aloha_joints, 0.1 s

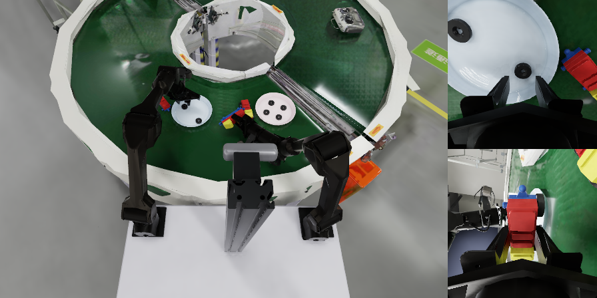R joints 28 112 -40 -24 -56 -90, 382 -7 106, 66 72 -21, 1 -28 -96, 31. L joints -10 130 -109 -1 60 2, 509 214 38, 25 -4 -97, 16 99 0, 37. Camera -191 30 936, 47 0 -88, 3 -100 1
[-0.182, 2.276, -1.905, -0.020, 1.047, 0.030, 0.43, 0.489, 1.954, -0.692, -0.422, -0.982, -1.563, 0.36]

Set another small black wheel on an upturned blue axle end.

[-0.183, 2.281, -1.881, -0.017, 1.011, 0.028, 0.43, 0.489, 1.954, -0.692, -0.422, -0.981, -1.563, 0.18]
